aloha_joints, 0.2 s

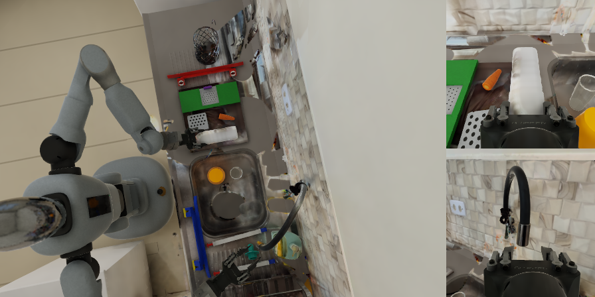R joints 23 9 -47 112 92 -29 3, 603 -271 357, 87 41 -28, 44 -90 4, 51. L joints 143 28 -85 -128 -121 0 -60, 517 204 80, 74 0 -67, -1 -100 -2, 52. Camera 537 16 1456, 3 9 -100, 98 -19 1
[2.498, 0.489, -1.490, -2.232, -2.108, 0.002, -1.055, 0.51, 0.401, 0.159, -0.821, 1.949, 1.610, -0.504, 0.053, 0.50]

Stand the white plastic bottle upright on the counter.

[2.391, 0.389, -1.506, -2.235, -2.188, 0.205, -1.024, 0.10, 0.408, 0.109, -0.830, 1.993, 1.456, -0.564, -0.069, 0.49]
